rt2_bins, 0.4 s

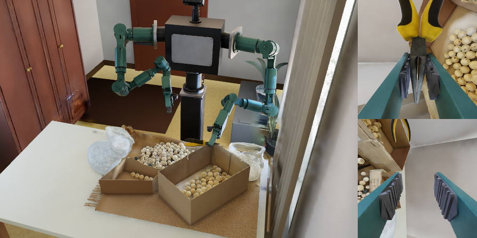R 389 -42 363, 91 30 -28, 31 -2 95, 40. L 507 209 263, 88 -22 -42, -45 -11 -89, 19. Camera 1853 384 1335, -80 -20 -56, -24 97 0

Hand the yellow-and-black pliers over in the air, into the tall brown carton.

0 128 128 128 128 128 128 127 192 160 76 108 177 178 255
